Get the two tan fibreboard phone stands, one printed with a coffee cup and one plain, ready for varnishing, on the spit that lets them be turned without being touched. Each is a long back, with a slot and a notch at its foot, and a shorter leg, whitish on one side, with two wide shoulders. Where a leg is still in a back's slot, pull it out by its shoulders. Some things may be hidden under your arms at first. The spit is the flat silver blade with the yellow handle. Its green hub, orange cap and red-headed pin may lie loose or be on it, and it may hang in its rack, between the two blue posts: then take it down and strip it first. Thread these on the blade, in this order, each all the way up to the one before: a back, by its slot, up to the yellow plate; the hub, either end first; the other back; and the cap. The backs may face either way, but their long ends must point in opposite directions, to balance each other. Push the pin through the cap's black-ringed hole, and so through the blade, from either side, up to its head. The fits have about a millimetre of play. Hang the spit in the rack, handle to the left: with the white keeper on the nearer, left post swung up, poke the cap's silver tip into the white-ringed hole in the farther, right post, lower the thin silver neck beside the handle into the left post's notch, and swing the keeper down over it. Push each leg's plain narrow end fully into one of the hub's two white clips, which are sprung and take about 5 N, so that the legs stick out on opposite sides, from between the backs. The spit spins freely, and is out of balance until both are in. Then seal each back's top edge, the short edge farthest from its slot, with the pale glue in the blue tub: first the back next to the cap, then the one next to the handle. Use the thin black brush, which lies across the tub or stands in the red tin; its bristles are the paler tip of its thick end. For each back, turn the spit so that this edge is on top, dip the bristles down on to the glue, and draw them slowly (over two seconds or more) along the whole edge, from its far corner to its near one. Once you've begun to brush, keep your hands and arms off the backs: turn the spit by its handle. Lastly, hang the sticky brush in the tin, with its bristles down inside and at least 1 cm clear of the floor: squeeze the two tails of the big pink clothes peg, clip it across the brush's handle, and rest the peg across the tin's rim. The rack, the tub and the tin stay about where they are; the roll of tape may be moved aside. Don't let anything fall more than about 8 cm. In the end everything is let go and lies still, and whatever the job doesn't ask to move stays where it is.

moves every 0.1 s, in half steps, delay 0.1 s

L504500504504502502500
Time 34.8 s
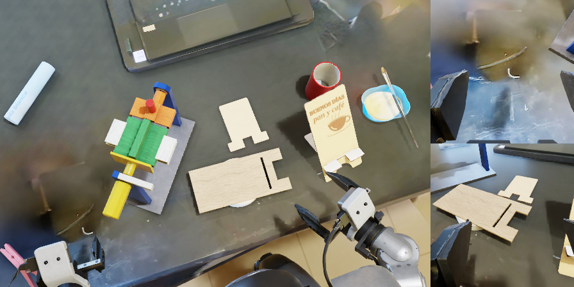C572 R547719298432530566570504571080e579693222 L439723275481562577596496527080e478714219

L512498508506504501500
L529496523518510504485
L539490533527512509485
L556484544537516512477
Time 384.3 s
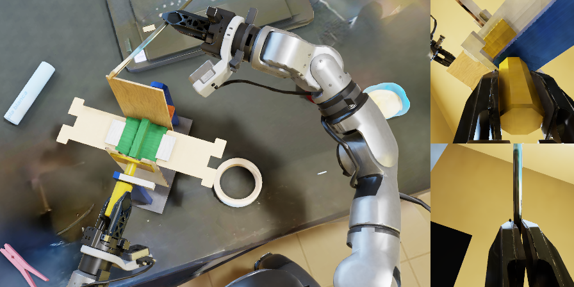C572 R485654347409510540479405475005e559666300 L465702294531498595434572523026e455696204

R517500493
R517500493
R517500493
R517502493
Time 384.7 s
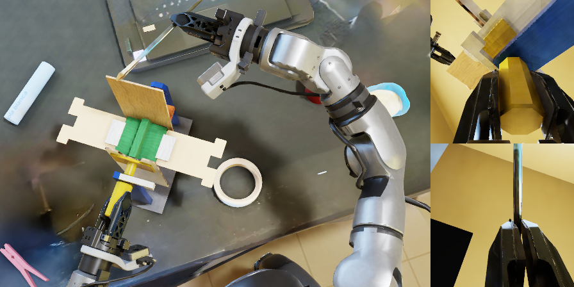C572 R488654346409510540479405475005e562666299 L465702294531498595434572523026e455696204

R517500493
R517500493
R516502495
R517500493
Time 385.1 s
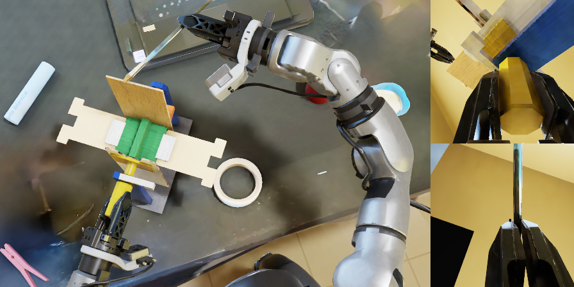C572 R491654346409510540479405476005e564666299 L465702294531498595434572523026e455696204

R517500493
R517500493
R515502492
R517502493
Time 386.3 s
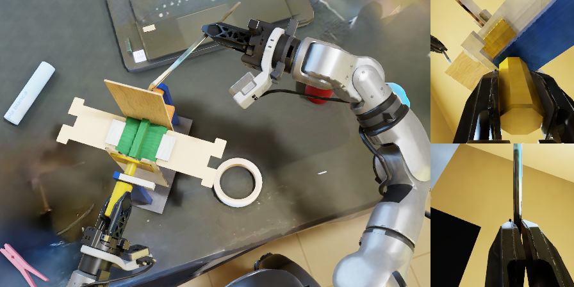C572 R499656344409513540476406477005e572667296 L465702294531498595434572523026e455696204

R516486490
R516484490
R517484493499500506496
R517484493499498506496
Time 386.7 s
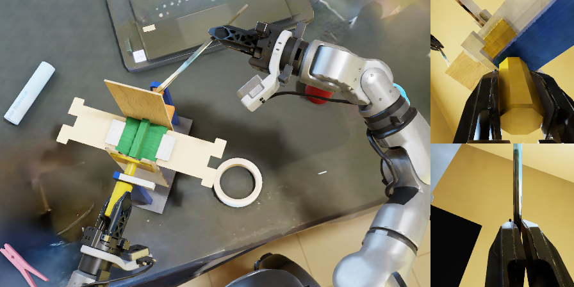C572 R502656342410514540475406477005e574666295 L465702294531498595434572523026e455696204

R517486493501498507496
R517486493501498507496
R519486494501500507496
R515484492501498507496
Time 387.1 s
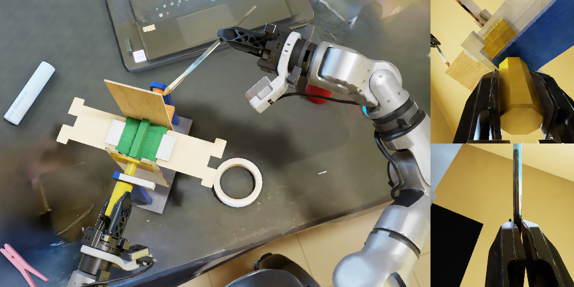C572 R505656342410514540475406477005e576666293 L465702294531498595434572523026e455696204

R515484492501498507496
R515484492501498507496
R512484495499500506496
R507484495499498506496
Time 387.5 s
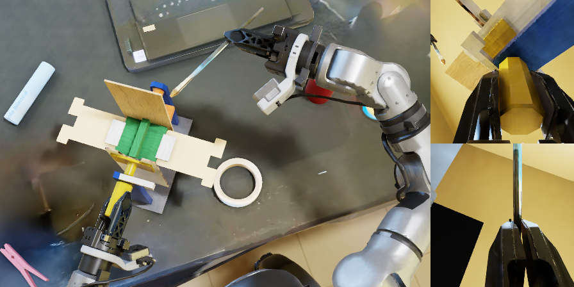C572 R507656341409514540475406477005e578666292 L465702294531498595434572523026e455696204

R504484497499498506496
R503486499
R503486499
R503486499
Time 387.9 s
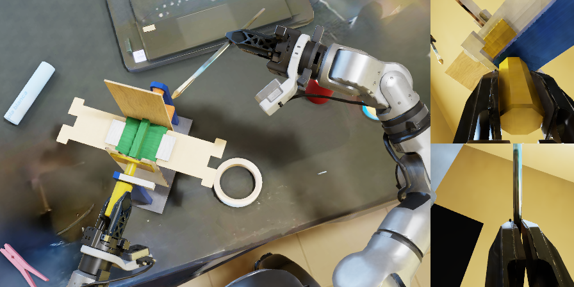C572 R507656341409514539476406477005e578665292 L465702294531498595434572523026e455696204

R503486499
R503486499
R503486499
R503486499
R503488499
R502492501
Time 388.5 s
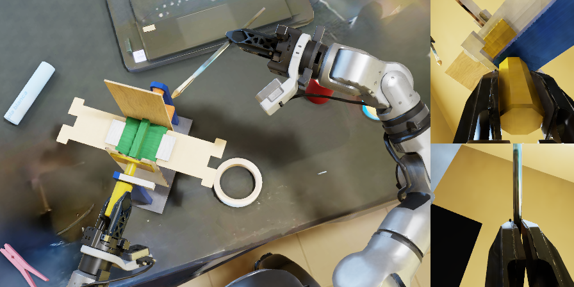C572 R507655341409513539477405477005e578665292 L465702294531498595434572523026e455696204

hold
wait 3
R505496498
R512494499
R530490497501502498496
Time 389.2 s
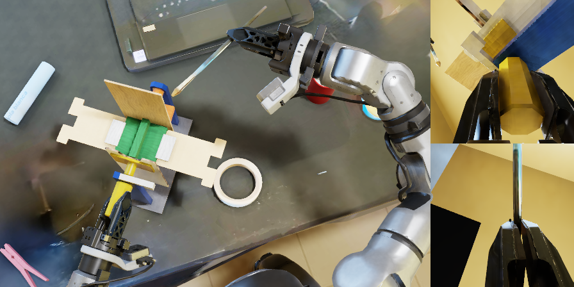C572 R508654341409512539478405477005e579665292 L465702294531498595434572523026e455696204

R546490498502504496496
R563504500503510490496
R570518504503516486496
R550514503504512488496
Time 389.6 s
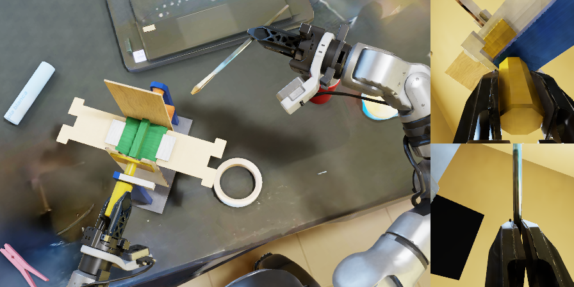C572 R517655341412516544472407478005e584662288 L465702294531498595434572523026e455696204

R545514500506514487496
R553526506506518483496
R555530507505520480496
R548514506510518485496
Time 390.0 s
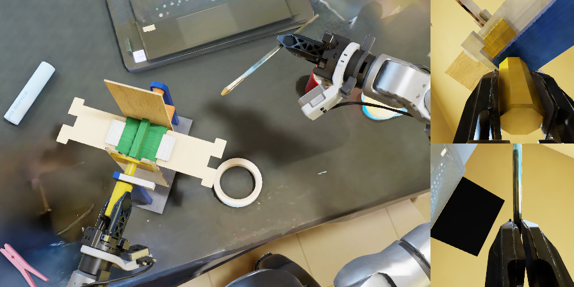C572 R528662342420527554458411482005e589657281 L465702294531498595434572523026e455696204

R555512507512520486496
R554508509514520485496
R559510512514520480496
R567528513511524474496
